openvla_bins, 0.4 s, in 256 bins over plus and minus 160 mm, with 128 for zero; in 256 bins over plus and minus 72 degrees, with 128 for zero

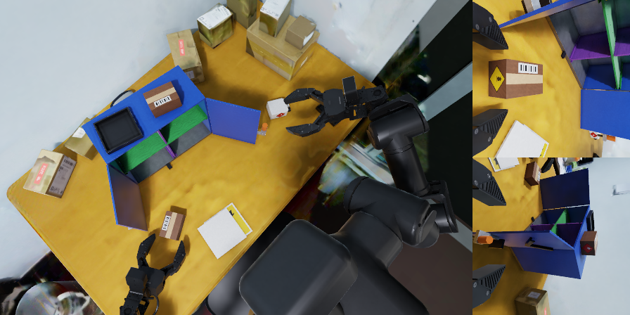R 147 -126 889, -91 14 38, -2 -95 31, 88. L -221 265 959, 20 -64 74, 97 22 -7, 88. Camera 1028, 0 -31 -95

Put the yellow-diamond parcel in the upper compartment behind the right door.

128 128 128 128 128 128 209 130 122 135 129 128 127 95
